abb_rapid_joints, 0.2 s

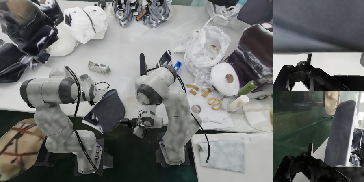R joints 37 27 8 -164 149 106 -101, 178 73 21, 17 91 -38, 7 38 92, 87. L joints -2 12 -5 -154 -9 164 -48, 393 256 21, -5 -5 -100, -76 65 1, 88. Camera -182 -46 1159, 49 -3 -87, -9 -100 -2
T_ROB_R: MoveAbsJ [37.2,27.0,8.0,-164.1,149.2,105.9,-100.9], vmax, fine, tool0;
T_ROB_R: g_MoveTo 87.4;
T_ROB_L: MoveAbsJ [-2.0,11.9,-4.7,-153.6,-9.2,163.6,-48.3], vmax, fine, tool0;
T_ROB_L: g_MoveTo 87.6;

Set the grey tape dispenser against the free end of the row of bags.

T_ROB_R: MoveAbsJ [36.7,28.1,7.9,-163.6,148.6,105.3,-101.2], vmax, fine, tool0;
T_ROB_R: g_MoveTo 87.5;
